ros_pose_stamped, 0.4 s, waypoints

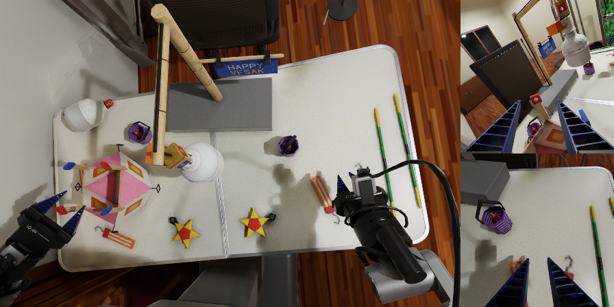R 309 -362 125, 70 22 -68, 25 -97 -5, 28. L 243 302 312, 70 -72 -2, -65 -62 -43, 53. Camera 284 -201 903, 11 19 -98, 0 -98 -19
right_pose: {position: {x: 0.3093, y: -0.3616, z: 0.1254}, orientation: {x: -0.909, y: -0.108, z: -0.395, w: 0.073}}
right_gripper: {position: 0.0282}
left_pose: {position: {x: 0.2431, y: 0.3020, z: 0.3123}, orientation: {x: 0.581, y: -0.417, z: 0.688, w: 0.123}}
left_gripper: {position: 0.0531}

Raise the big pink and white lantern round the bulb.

right_pose: {position: {x: 0.2765, y: -0.5063, z: 0.0793}, orientation: {x: -0.975, y: -0.053, z: -0.215, w: 0.014}}
right_gripper: {position: 0.0276}
left_pose: {position: {x: 0.2161, y: 0.3804, z: 0.2774}, orientation: {x: 0.660, y: -0.293, z: 0.641, w: 0.258}}
left_gripper: {position: 0.0539}
